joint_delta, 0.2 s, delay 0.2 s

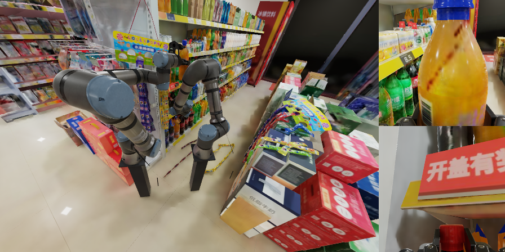R joints -58 -118 -128 -86 237 -164, 509 82 799, 34 85 39, 93 -38 0, 32. L joints -116 -68 -122 -1 86 1, 390 -114 1139, 84 -50 -19, -51 -86 0, 69. Camera -576 3 1346, 75 -17 -63, -14 -99 9

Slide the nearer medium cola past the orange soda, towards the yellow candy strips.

R500489502515500501468 L500500500500500500460
